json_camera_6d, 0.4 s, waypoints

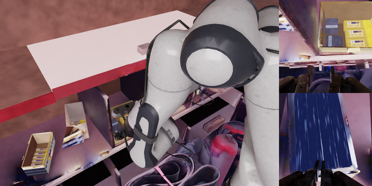R 152 32 1264, -23 57 79, 78 -38 50, 7. L -67 195 916, -28 44 85, 85 -31 43, 36. Camera 875, 0 -78 -63
{"right": {"position": [0.152, 0.032, 1.264], "rotation": [-0.580, -0.733, 0.355, 0.781, -0.378, 0.496], "gripper": 0.007}, "left": {"position": [-0.067, 0.195, 0.916], "rotation": [-0.451, -0.846, 0.284, 0.847, -0.306, 0.434], "gripper": 0.036}}

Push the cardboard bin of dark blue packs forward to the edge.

{"right": {"position": [0.172, 0.049, 1.241], "rotation": [-0.574, -0.722, 0.385, 0.795, -0.377, 0.476], "gripper": 0.008}, "left": {"position": [-0.137, 0.199, 0.891], "rotation": [-0.390, -0.891, 0.234, 0.853, -0.253, 0.457], "gripper": 0.036}}
